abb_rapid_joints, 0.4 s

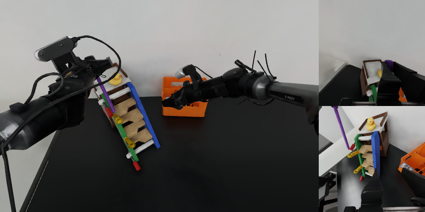R joints 22 117 -83 73 42 -76, 428 17 197, 24 80 -54, 79 -49 -37, 59. L joints -20 82 -56 -81 -31 54, 437 245 354, 95 16 -26, 22 -95 23, 18. Camera 27 36 628, 65 3 -76, -1 -100 -4
T_ROB_R: MoveAbsJ [21.9,117.2,-82.9,72.6,42.0,-76.3], vmax, fine, tool0;
T_ROB_R: g_MoveTo 59.3;
T_ROB_L: MoveAbsJ [-20.3,81.8,-55.8,-81.3,-30.5,54.2], vmax, fine, tool0;
T_ROB_L: g_MoveTo 18.4;

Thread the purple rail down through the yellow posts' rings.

T_ROB_R: g_MoveTo 60.1;
T_ROB_L: MoveAbsJ [-22.1,81.6,-54.3,-80.6,-32.7,51.9], vmax, fine, tool0;
T_ROB_L: g_MoveTo 5.2;
